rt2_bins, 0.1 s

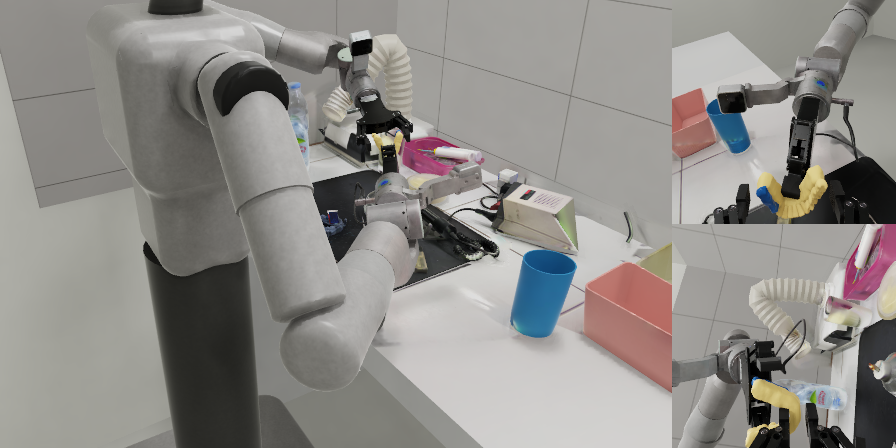R 375 -17 198, 57 82 1, 17 -10 -98, 14. L 383 10 223, -28 -93 -26, -93 33 -17, 69. Camera -266 -888 638, 45 75 -48, 86 -51 0

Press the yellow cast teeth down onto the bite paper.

0 128 128 128 128 128 128 255 135 138 129 129 129 130 0
